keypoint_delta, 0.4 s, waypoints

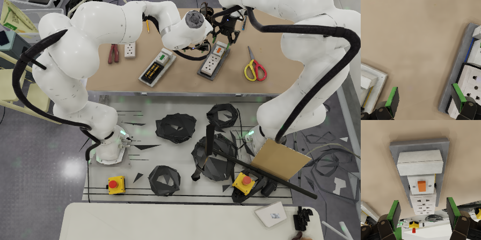R 199 901 762, -20 91 -35, 87 0 -50, 72. L 54 894 722, 4 94 35, 100 -1 -9, 82. Camera 987, -2 94 35, 100 2 0

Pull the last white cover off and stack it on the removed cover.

R500500500504500498496500502 L573512445538489469557488557
